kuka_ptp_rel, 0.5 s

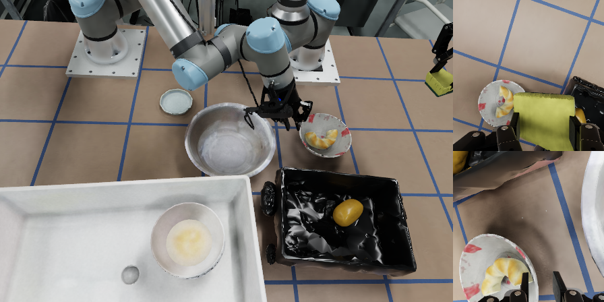R joints 134 -61 99 -153 -79 65, 385 258 112, 15 42 -90, -28 -85 -45, 28. L joints -56 -81 -94 -93 92 -75, 435 507 366, 0 0 -100, 94 35 0, 47. Camera 870 18 798, -50 6 -86, 1 100 6

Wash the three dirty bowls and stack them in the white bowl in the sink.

R: PTP_REL {A1 0.96, A2 0.35, A3 0.38, A4 -1.16, A5 -0.54, A6 1.17}
R: GRIP(27.6)
L: GRIP(7.1)
